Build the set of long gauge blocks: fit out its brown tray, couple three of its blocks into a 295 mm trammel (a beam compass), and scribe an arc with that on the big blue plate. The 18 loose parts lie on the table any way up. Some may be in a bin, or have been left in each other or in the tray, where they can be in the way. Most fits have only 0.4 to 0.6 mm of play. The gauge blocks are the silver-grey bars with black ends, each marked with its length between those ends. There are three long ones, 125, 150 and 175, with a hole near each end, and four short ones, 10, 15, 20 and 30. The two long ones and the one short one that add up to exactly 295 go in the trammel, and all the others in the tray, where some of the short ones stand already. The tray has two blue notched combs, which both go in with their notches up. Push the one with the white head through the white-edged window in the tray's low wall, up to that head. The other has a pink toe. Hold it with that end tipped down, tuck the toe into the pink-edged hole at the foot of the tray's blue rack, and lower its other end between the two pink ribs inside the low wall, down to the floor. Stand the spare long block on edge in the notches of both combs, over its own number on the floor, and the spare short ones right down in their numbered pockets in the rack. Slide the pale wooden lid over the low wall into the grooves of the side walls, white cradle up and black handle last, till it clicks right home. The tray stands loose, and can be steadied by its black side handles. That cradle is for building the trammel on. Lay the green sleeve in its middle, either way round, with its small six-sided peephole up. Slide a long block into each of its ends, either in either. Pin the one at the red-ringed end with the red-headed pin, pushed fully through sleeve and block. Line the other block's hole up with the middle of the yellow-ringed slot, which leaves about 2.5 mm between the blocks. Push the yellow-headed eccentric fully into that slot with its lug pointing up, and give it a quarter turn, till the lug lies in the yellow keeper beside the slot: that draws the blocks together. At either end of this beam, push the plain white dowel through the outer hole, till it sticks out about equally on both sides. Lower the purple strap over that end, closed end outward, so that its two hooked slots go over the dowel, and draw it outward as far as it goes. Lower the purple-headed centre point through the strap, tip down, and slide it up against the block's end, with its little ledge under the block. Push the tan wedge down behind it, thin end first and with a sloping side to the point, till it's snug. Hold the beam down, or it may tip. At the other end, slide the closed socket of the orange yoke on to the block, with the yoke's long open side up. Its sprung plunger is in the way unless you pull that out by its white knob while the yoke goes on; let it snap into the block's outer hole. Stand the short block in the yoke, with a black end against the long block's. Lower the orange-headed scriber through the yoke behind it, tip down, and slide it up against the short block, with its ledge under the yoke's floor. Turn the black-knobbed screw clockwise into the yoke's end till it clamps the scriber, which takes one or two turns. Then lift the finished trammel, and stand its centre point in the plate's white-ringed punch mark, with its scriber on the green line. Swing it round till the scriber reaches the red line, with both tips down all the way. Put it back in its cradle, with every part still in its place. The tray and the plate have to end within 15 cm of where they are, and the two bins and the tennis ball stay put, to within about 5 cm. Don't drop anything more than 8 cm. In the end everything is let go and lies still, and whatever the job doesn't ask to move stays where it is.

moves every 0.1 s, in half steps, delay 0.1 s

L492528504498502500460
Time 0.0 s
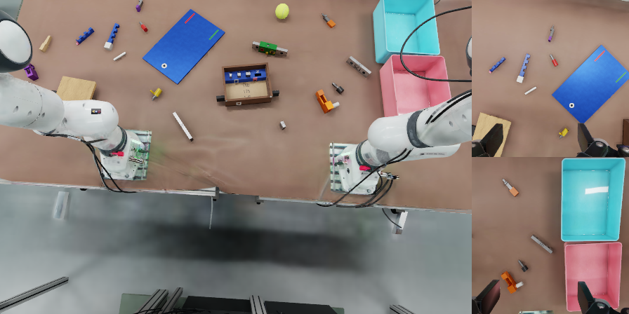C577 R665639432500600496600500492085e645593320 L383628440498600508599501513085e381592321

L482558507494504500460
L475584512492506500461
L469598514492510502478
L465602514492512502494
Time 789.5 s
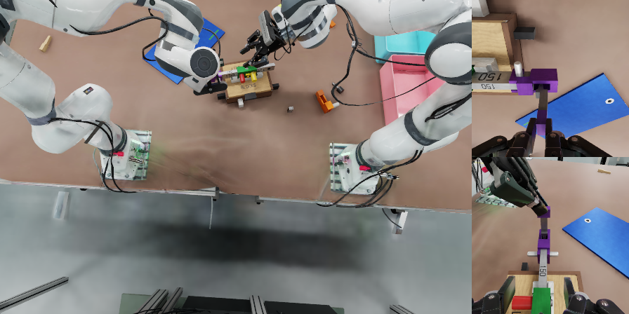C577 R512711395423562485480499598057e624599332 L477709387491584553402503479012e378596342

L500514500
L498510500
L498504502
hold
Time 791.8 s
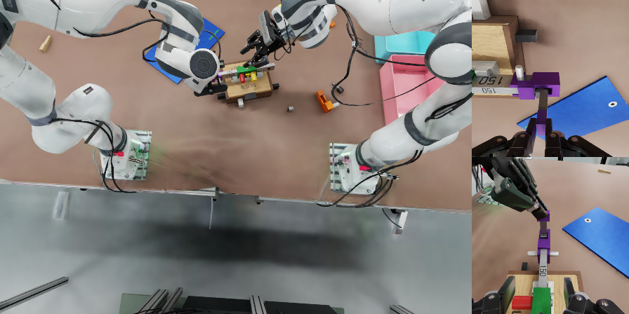C577 R512711395423562485480500598057e624599332 L478711387493585553402504480012e379595341

L496518500
L496516500
L496514500
L496514500
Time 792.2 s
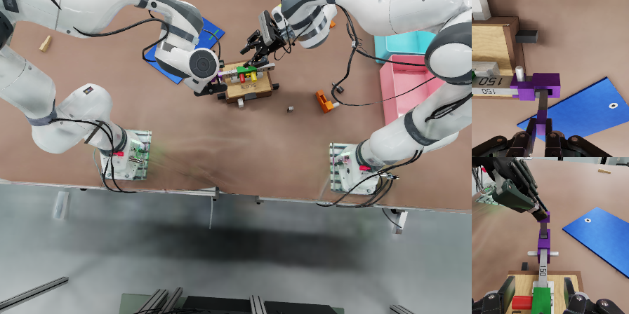C577 R512711395423562485480500598057e624599332 L478712387493585552402504480012e379595341

L496514498
L498512498
L500508498
L502504498
hold
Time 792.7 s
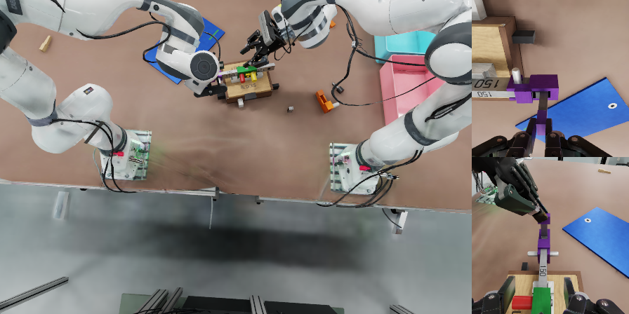C577 R512711395423562485480500598057e624599332 L477714387492584553402503480012e380595340

hold
hold
L502496500
L502496500
L502496500
L502496500
L502496500
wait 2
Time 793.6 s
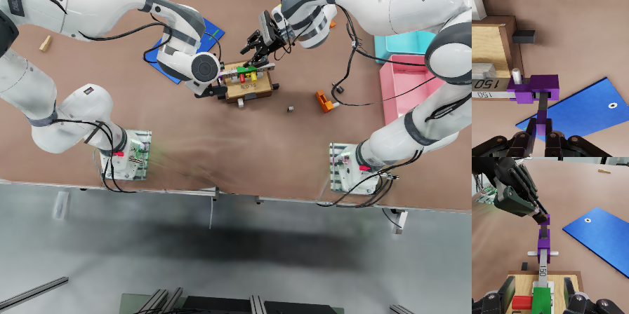C577 R512711395423562485480500598057e624599332 L477714387492584553402503480012e381595339

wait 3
L498506498
L496514498
L496522498500500502490
L496528496
L494532496
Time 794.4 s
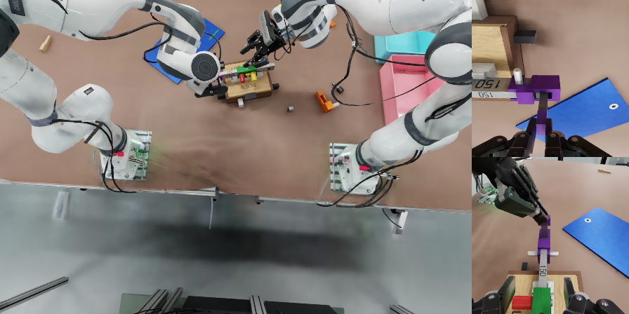C577 R512711395423562485480500598057e624599332 L478714387492585553402504479012e382595340

L494536496504500502490
L494538496506500502490
L494538496506500504490
L494532498506500504490
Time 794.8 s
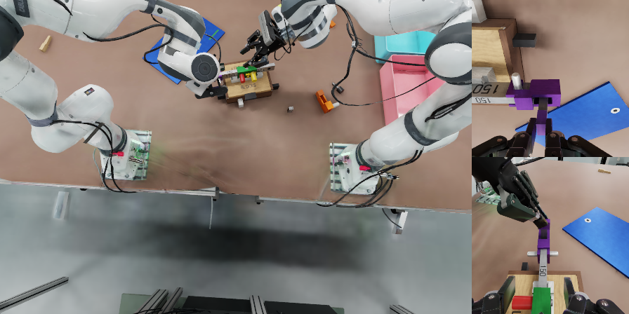C577 R512711395423562485480500598057e624599332 L478717387493585552402504479012e383595339

L494528498506500504490
L492528498
L490528499
L490528499
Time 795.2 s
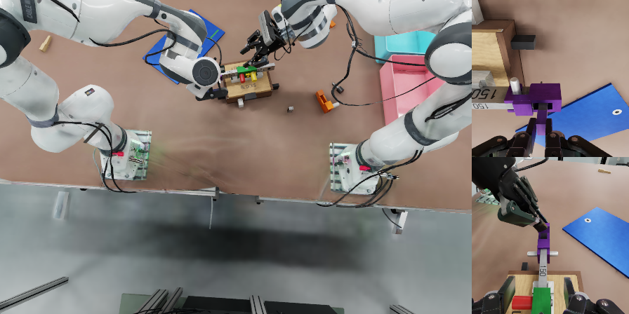C577 R512711395423562485480500598057e624599332 L478719387493584553402504480012e386594336

L490528499
L490528499
L490524499
L490520499
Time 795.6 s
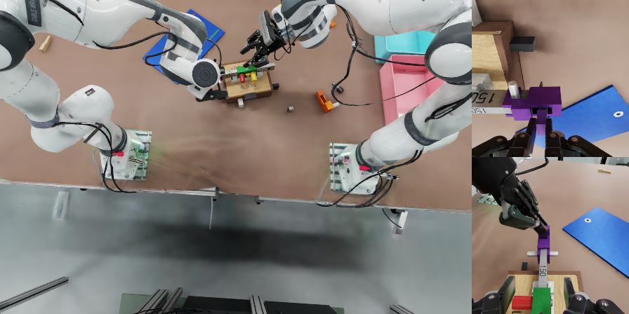C577 R512711395423562485480500598057e624599332 L478721387493584553402504481012e388594335

L490516499
L490516499
L490514499
L492510498
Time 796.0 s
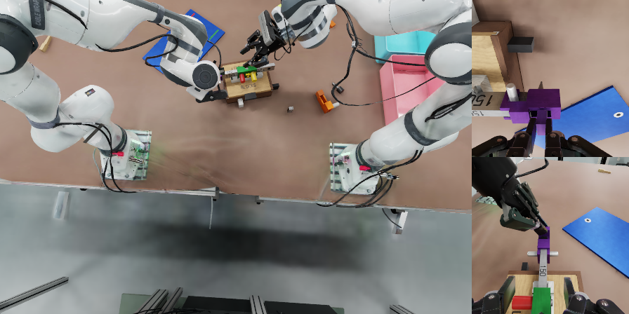C577 R512711395423562485480500598057e624599332 L477723387493584554402504480012e390594333

L494506498
L494504498
L494502498
L494502498
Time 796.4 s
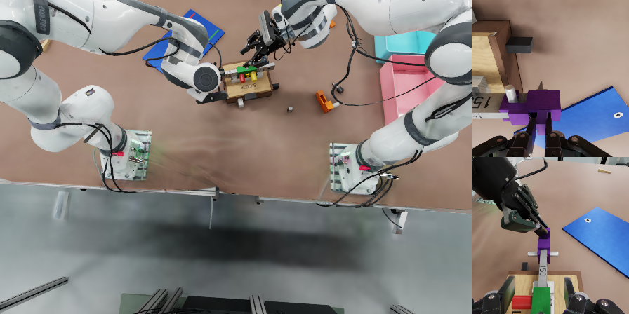C577 R512711395423562485480500598057e624599332 L477723387492583555402504480012e392594331

L494502498
L494502498
L494502498
L494502498
L494502500
L494502500
L494500500
L494500500
L494500500498502502514
L494500500498502502513
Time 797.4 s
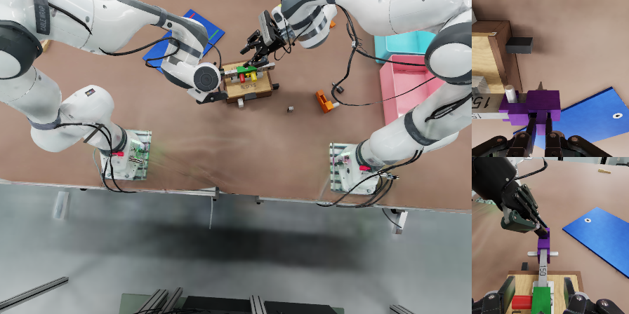C577 R512711395423562485480500598057e624599332 L477724387492583555402504479012e392594331

L494500500498502502513
L504498498
L514494499
L516492499
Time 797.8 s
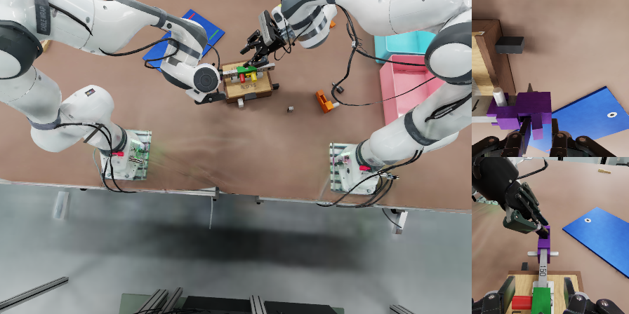C577 R512711395423562485480500598057e624599332 L474725387489583555402501479025e392594331

L516492499
L516492499
L516492501
L512492501
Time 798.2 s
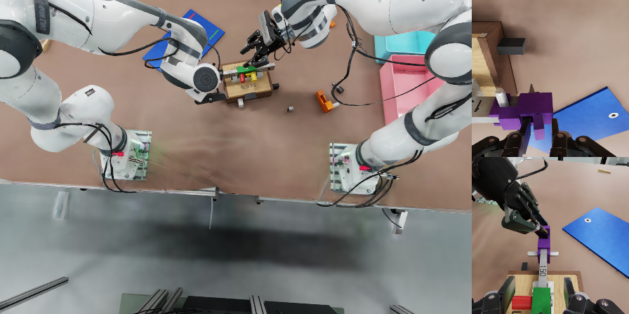C577 R512711395423562485480500598057e624599332 L475724386490583554402502480025e391594332

L506496502
L502498502
hold
hold
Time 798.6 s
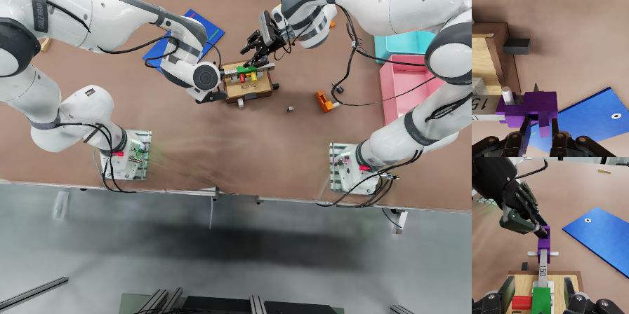C577 R512711395423562485480500598057e624599332 L477724386492584554402503480025e391594332

hold
L504496502502500500500
L506494502
L512492501504500498500
L514494503
L516494503
L518496505
L518498507
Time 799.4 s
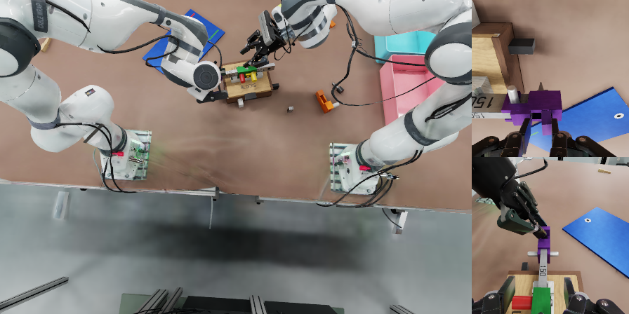C577 R512711395423562485480500598057e624599332 L478723386493584554402504481025e391594332

L518500507
L516502507504496504500
L515502509504496504500
L517502511506496504500
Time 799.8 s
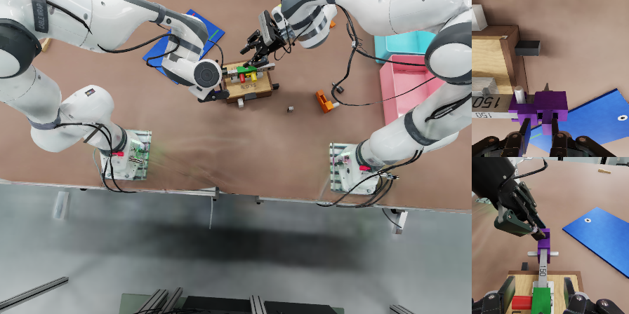C577 R512711395423562485480499598057e624599332 L480722386494585552402505481025e392594331

L517502511508498504500
L513502509508498504500
L509502510508498504500
L506500508506496504500
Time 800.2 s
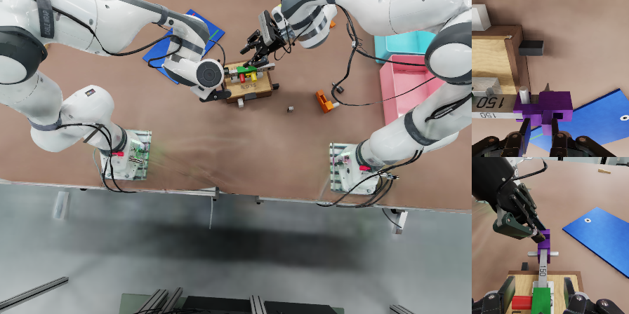C577 R512711395423562485480499598057e624599332 L482722387494585553402505481025e394594329

L504500508506496504500
L504500508504496504500
L504500508506498504500
L502500508506498504500
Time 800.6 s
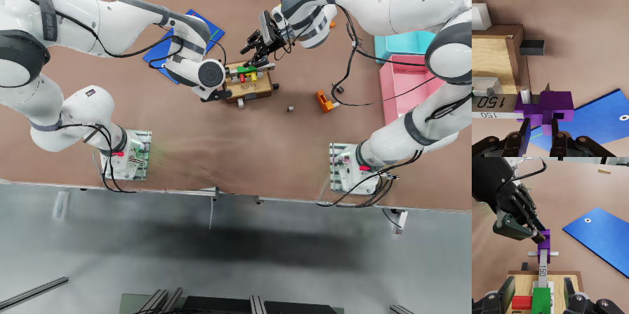C577 R512711395423562485480499598057e624599332 L482722387493585553402505480025e396594327

L502500506
L502500504
hold
hold
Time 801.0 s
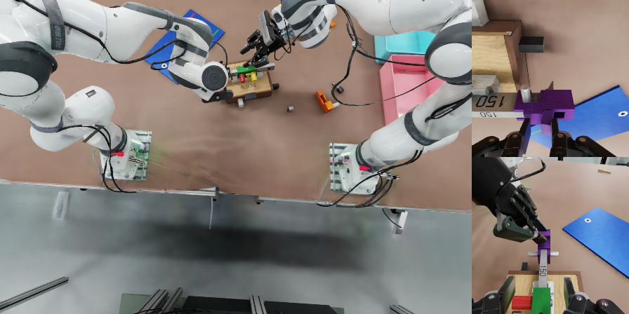C577 R512711395423562485480499598057e624599332 L482723387491583556402503479025e399594324

hold
hold
hold
hold
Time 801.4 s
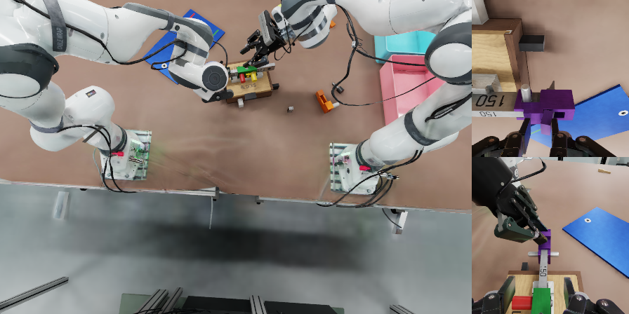C577 R512711395423562485480499598057e624599332 L482723388491583556402503479025e399594323

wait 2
L498500496
L494500496
L492500494
L488500495
L486500495
L482498493
L482490493
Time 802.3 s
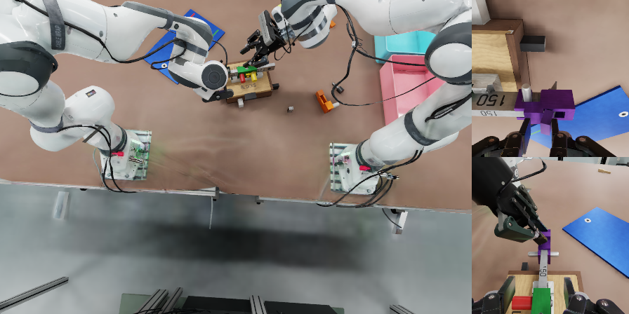C577 R512711395423562485480499598057e624599332 L482722388492583555402504479025e398594324

L482482493
L482468493
L484452493
L486458495
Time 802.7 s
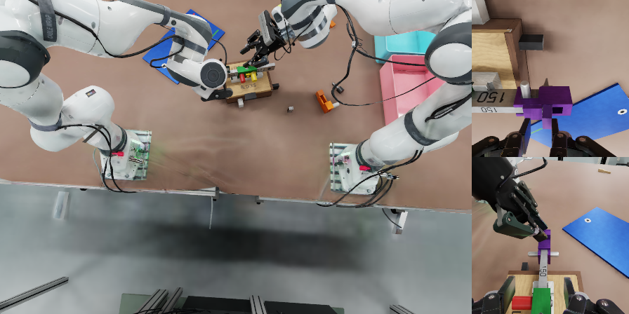C577 R512711395423562485480499598057e624599332 L482720388491583555402503480025e395594328

L488470495
L486484497
L484492499
L482496501
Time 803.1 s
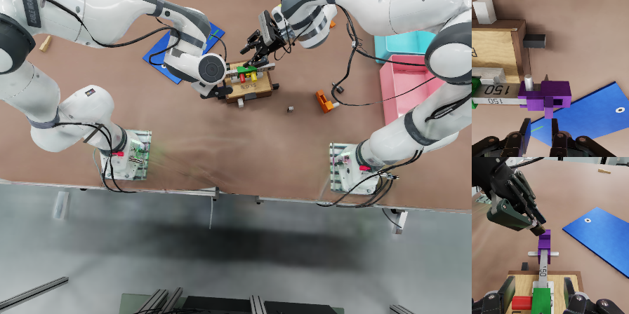C577 R512711395423562485480499598057e624599332 L482716387492585553402504479025e389594334

L482496501506500502500
L484498497
L488502495
L492504494
